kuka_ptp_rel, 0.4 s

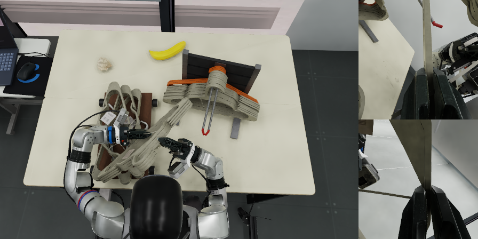R joints -23 -11 -2 -21 -39 -50 20, 231 12 342, 22 85 49, -26 -43 86, 5. L joints -48 51 -13 11 -84 71 -50, 280 59 253, 7 -99 -8, -59 -10 80, 5. Camera -11 -45 1102, 38 0 -93, 1 -100 0

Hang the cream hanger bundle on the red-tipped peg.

R: PTP_REL {A1 -0.01, A2 -0.10, A3 0.12, A4 0.07, A5 0.18, A6 0.10, A7 0.15}
R: GRIP(0.0)
L: PTP_REL {A1 -0.02, A2 0.01, A3 -0.01, A4 -0.01, A5 -0.21, A6 0.03, A7 0.30}
L: GRIP(35.8)
